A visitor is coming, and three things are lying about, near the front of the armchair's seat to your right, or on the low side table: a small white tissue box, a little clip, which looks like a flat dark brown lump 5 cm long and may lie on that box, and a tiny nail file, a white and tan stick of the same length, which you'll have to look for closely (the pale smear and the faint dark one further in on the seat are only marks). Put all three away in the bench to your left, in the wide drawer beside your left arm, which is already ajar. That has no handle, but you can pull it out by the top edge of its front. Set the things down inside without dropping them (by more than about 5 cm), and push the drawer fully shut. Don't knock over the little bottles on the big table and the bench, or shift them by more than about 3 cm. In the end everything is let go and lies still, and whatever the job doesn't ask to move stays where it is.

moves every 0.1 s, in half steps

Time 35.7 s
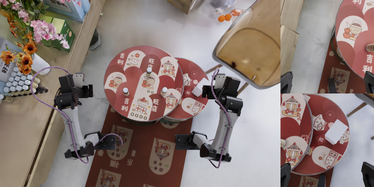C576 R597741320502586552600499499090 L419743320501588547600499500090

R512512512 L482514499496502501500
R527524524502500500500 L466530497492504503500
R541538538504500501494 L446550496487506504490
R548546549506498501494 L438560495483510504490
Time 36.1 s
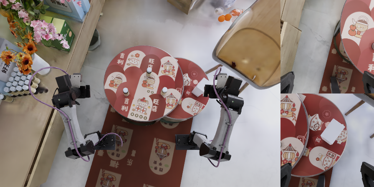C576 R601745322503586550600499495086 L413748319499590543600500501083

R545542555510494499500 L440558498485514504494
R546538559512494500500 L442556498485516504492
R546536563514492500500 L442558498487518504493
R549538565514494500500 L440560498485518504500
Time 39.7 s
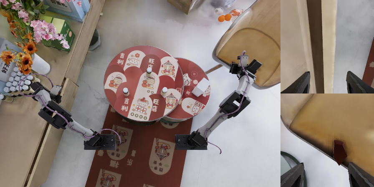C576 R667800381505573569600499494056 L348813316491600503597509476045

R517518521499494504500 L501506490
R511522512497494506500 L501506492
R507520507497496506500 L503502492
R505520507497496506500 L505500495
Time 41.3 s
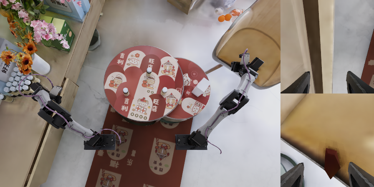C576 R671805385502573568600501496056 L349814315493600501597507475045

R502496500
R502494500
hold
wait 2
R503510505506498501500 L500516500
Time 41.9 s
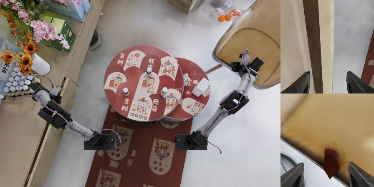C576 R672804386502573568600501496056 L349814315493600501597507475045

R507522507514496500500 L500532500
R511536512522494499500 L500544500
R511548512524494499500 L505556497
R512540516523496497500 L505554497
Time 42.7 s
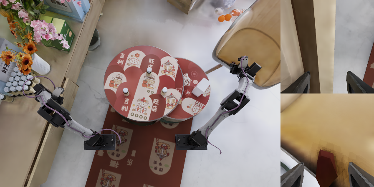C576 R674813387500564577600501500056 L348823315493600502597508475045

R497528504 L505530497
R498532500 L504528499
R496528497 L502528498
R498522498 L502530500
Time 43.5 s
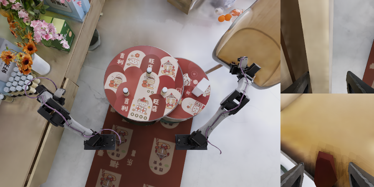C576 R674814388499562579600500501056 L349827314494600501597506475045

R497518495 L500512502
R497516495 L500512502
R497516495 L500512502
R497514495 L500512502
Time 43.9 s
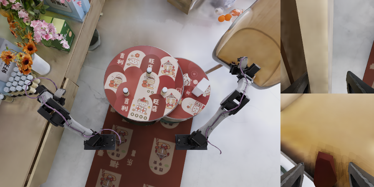C576 R674814388499561579600500501056 L349828314494600501597506475045

R497514495 L500508502
R497514495 L498504502
R497514495
R497514495
R497512494
R499512494
R499512494
R499512494
R497512495
R497512495
R497510495
R499510494
R497510495
R497508495
R498508498
R499506496
R498506498
R498506498
R498506498
R498506498
R498506498
R498506498
R501506496
R501506496
R498506498
R498506498
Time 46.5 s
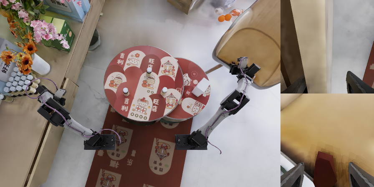C576 R674815388499561579600500500056 L350829314494600501597506475045

R498504498 L498500502500500502460
R498502498 L498500502500500502460
R498502498498502500460 L509500495499502496476
R498502498498502500460 L514500490497502494480
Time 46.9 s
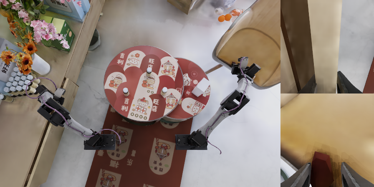C576 R676815388502561579600498498033 L348829316491600503597510476020

R493504495497498504462 L513500492497502494480
R486504498497496506473 L513500492497502495480
R486504498497496504473 L511500493497502495490
R486504498497496504473 L511500493
R488504496 L511500493
R488504496 L511500493
R488504496 L511500493
R488504498 L509500493
R488504496 L509500493
R488504498 L509500493
R488504496 L509500493
R488504498 L509500493
R488504498 L509500493
R488504496 L509500493
R488504498 L509500493
R488504498 L509500493
R488504498 L509500493
R490504497 L509500493
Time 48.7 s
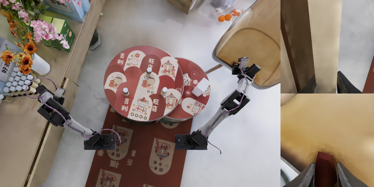C576 R676815388502561579600499498028 L348829316491600503597509476020

R488504498 L507500493
R488502498 L507500493
R488504498 L505500493
R488504498 L505500495
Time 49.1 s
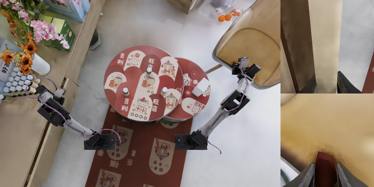C576 R676815388502561579600499498028 L348829316492600503597508476020

R490502497 L503500494
R488502498 L503500494
R488504498 L501500494
R488504498 L501500494
R488504498 L503500496
R488502498 L503500496
R488504498 L503500496
R488504498 L501500496
R490504497 L501500494
R488502498 L503500496
R488504498 L503500496
R488504498 L503500496
R488482498 L515500492
R488462498 L530500488
R483434494 L549500483498500498490
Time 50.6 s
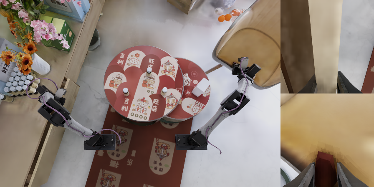C576 R676815388502562579600500498028 L351828315493600503597508475020

R477406489 L559498480497500495490
R477392491 L555498479
R475368492509492495490 L551498481
R476344499516490488490 L547498482
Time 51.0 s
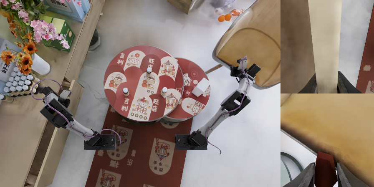C576 R669815381495571570599510497028 L361828312497600503597504474019

R488344512523490483490 L528498486
R506346531532492476490 L511498491
R525346550539492469490 L497498495497498504490
R535342555543492466490 L486498496497496506490
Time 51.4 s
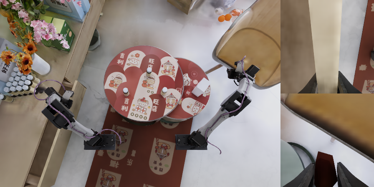C576 R664816375489576564598517497028 L365828311498600503597502474019

R540334560545492464490 L486498496497498508490
R542332562548492462490 L486498498497498508490
R542338562547494464490 L488498498497498508490
R540352558545494468490 L486498498497498508490
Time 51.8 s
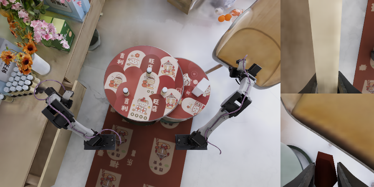C576 R665807378492572568599512499028 L365828311498600503597502474019

R521358539536494473490 L503498492497498506490
R509398523527494480490 L507498491497498506490
R486420500516494488490 L524498487497496506490
R468442485509494493490 L534498485495498503490
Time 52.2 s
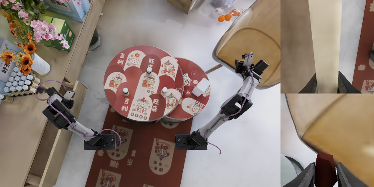C576 R666788380496564577600502503028 L368828311498600503597502474019

R455452476502494498490 L543496482
R464466483 L532496484
R456468480502494498490 L535496483
R447478472502494498490 L539496483496496501490
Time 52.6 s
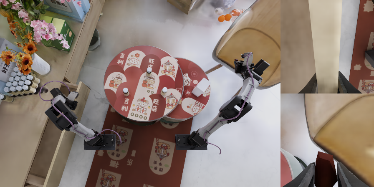C576 R658779376494563577600502507028 L375828309499600503597502474019

R434484465500494500490 L543496482
R448484479 L535496483
R448486483505496497490 L537496483
R443498478505496497490 L541496481496496501490
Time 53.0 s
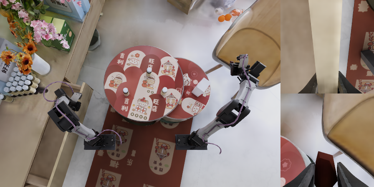C576 R648775371490564576599502510028 L381828307500600503597501474019

R431508470502496498490 L547494478494496499490
R450504483505496497490 L539494481494496499490
R453500487507498495490 L539494481494496499490
R450504485507498495490 L541494481494496499490
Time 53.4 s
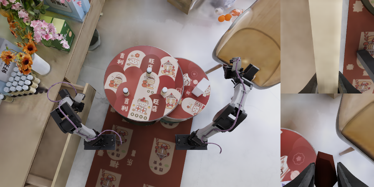C576 R636774365486564575599503515028 L387828306500600502597501474019

R437512477505498497490 L547494478494496499490
R452508485506500497490 L541494480494496499490
R455504488507502495490 L533494482494496499490
R454506485507504495490 L524494485494496499490
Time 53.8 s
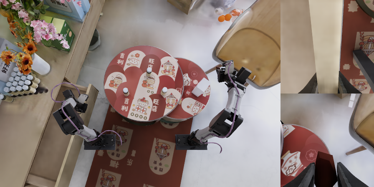C576 R624774361483564575598503520028 L393827304501600502597500474019

R441512478505504497490 L520494485494496499490
R456510486505504497490 L516494486
R460508486505504497490 L514494486
R458510486505506497490 L512494488
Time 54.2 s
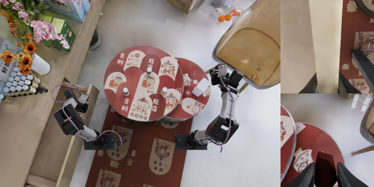C576 R613774356480563575597503523028 L394827304501600502597500474019

R443516478503504496490 L510494487
R454512485503504496490 L510494487
R458508486505506497490 L510494487
R458512484505508497490 L510494487
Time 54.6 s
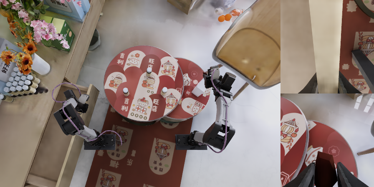C576 R601774351478563574596502527028 L394827304501600502597500474019

R443516478502506498490 L510494487
R458512486502506498490 L508494487
R461510489504508499490 L508494487
R458514486504508499490 L508494487
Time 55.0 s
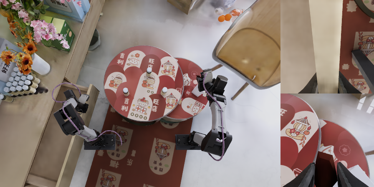C576 R590773346476563574596502530028 L394827304501600502597500474019

R441518478502506498490 L510494487
R455512488502506498490 L508494487
R461510491504508499490 L508494487496496499528
R457514488502510498490 L508494487496496499528
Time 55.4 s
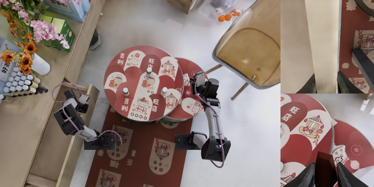C576 R579773341473563573594501533028 L395827301501600498596498472033

R442518480502508498490 L507494491496496499523
R457514488502510498490 L492496529510490503500
R463512489504512499490 L491498533514490502500
R459514488502512500490 L491498533514490502500
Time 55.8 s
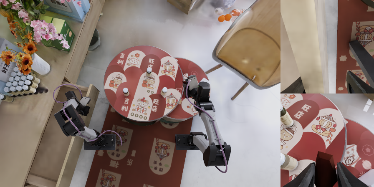C576 R568774336471564572593501537028 L396827298501600493596497472045

R444516482502510500490 L491498533514492502500
R459512492504510501490 L492498531514494502500
R461514491502514500490 L492490531512498502500
R457516490502514500490 L490480527512500502500
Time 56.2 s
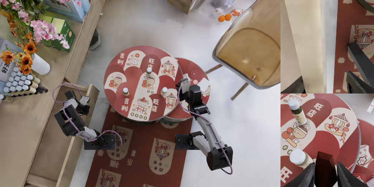C576 R556774331469564570592501540028 L396826300502600496597497475045

R442514484504512501490 L489470523510500503500
R459514490504512501490 L488472512505500505500
R464514495504514501490 L491460507503500506500
R458512494504516501490 L494452503501500506500
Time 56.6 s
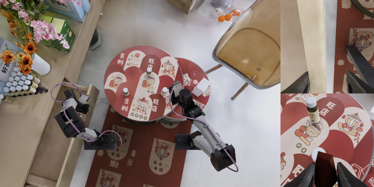C576 R545774326466564569590501544028 L397822302503600498597496475045

R441512488504512501490 L496440501501500506500
R454514494504514501490 L496450499
R460522500504516501490 L507452493
R455528502506516501490 L520450489
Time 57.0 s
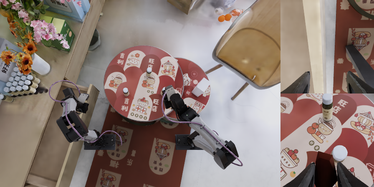C576 R535776320465565567589500546028 L398814302503600499597497475045

R440532498508512503490 L528442488
R453524504508512503490 L519450493
R460536509509516505490 L513458492
R462550509509518505490 L514464490
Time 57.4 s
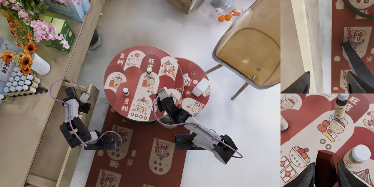C576 R526780316464566566587500548028 L404807300503600498597497474045

R453566502509518505490 L516462490
R465554505509516505490 L508468497501498506500
R472552512511518508490 L502474500503498506500
R475556517513520510490 L498480500503498506500
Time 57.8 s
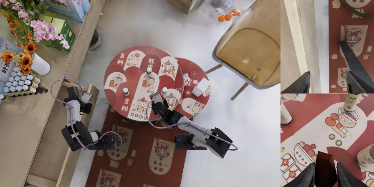C576 R519790313465567566588499548028 L407803299503600498597496475045

R472574510511518508490 L498480500503498506500
R481562509509516507490 L495482503503500506500
R480554511511516510490 L491488505503500506500
R480546515512516512490 L487492508503500506500
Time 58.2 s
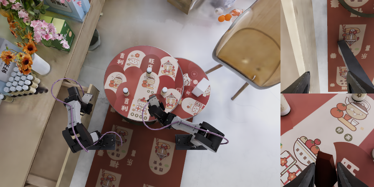C576 R514800312466567566588498547028 L409801298504600497597496475045

R480550511513514510490 L487492508505500507500
R490552511511514508490 L484492510505500507500
R498540514511514510490 L484494510505500509500
R502526516511514510490 L486494510505500507500
